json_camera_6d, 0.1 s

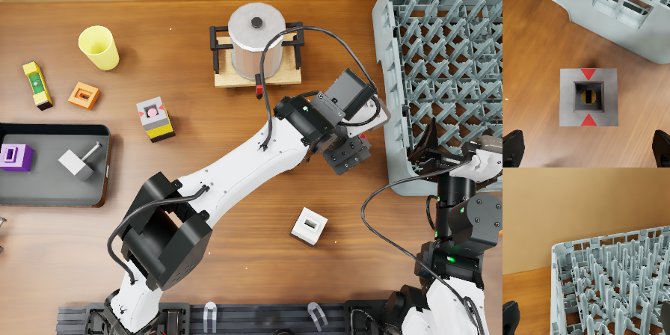R 354 -62 724, 20 -92 33, 98 22 2, 93. L 179 -55 812, 46 3 89, 47 84 -27, 82. Camera 898, -1 -30 -95
{"right": {"position": [0.354, -0.062, 0.724], "rotation": [0.088, -0.323, -0.942, 0.976, 0.218, 0.016], "gripper": 0.093}, "left": {"position": [0.179, -0.055, 0.812], "rotation": [0.759, -0.537, -0.368, 0.465, 0.843, -0.270], "gripper": 0.082}}

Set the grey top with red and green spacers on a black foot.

{"right": {"position": [0.354, -0.062, 0.723], "rotation": [0.087, -0.323, -0.942, 0.976, 0.218, 0.016], "gripper": 0.093}, "left": {"position": [0.188, -0.046, 0.843], "rotation": [0.763, -0.545, -0.347, 0.475, 0.837, -0.271], "gripper": 0.082}}
